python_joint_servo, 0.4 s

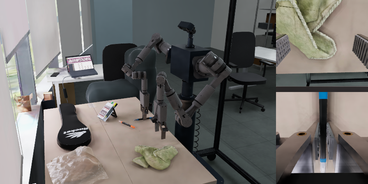R joints -36 104 45 -81 41 107 -99, 301 4 17, -1 0 -100, 6 100 0, 9. L joints 43 92 -98 -108 -23 150 -27, 374 431 113, -1 1 -100, -5 -100 -1, 81. Camera 938 1614 847, -32 -88 -34, -94 34 0
right.servo_j([-0.622, 1.814, 0.779, -1.413, 0.719, 1.861, -1.733])
right.gripper.move(0.009)
left.servo_j([0.743, 1.607, -1.705, -1.879, -0.404, 2.622, -0.480])
left.gripper.move(0.081)

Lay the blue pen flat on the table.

right.servo_j([-0.590, 1.810, 0.805, -1.439, 0.745, 1.914, -1.721])
right.gripper.move(0.005)
